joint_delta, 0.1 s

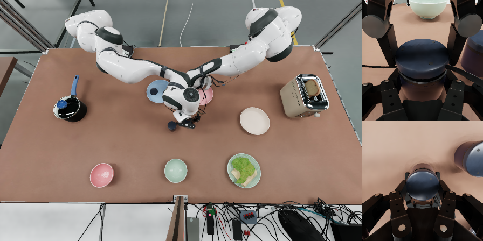R joints 22 72 54 -54 -53 105 76, 515 57 63, -1 -1 -100, -19 -98 1, 59. L joints -14 56 -40 -117 144 106 -143, 520 56 21, 92 -17 -37, -18 -98 0, 60. Camera 822 24 940, -33 -1 -94, 0 100 -1

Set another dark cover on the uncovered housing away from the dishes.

R500500500500500500500485 L500500500500500500500485
